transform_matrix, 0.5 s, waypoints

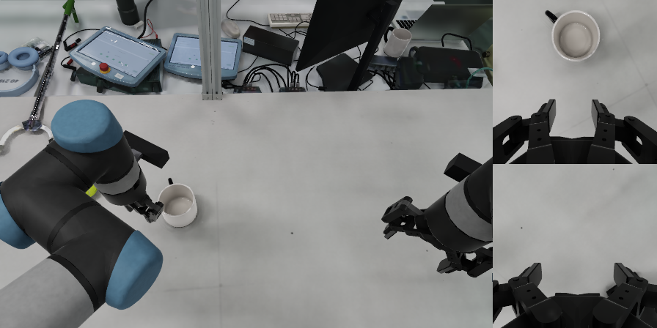R 326 -327 315, -2 -1 -100, -64 -76 2, 85. L 457 160 205, 1 0 -100, -51 -86 0, 43. Camera 192 -18 827, 51 -6 -86, -5 -100 4
right matrix: 0.765 -0.644 -0.015 0.326 -0.645 -0.764 -0.009 -0.327 -0.006 0.017 -1.000 0.315; gripper: 0.085
left matrix: 0.858 -0.513 0.007 0.457 -0.513 -0.858 -0.004 0.160 0.008 0.000 -1.000 0.205; gripper: 0.043

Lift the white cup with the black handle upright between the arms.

right matrix: 0.765 -0.644 -0.016 0.326 -0.645 -0.764 -0.009 -0.327 -0.006 0.017 -1.000 0.315
left matrix: 0.898 -0.440 0.000 0.521 -0.440 -0.898 0.005 0.072 -0.002 -0.005 -1.000 0.138; gripper: 0.042
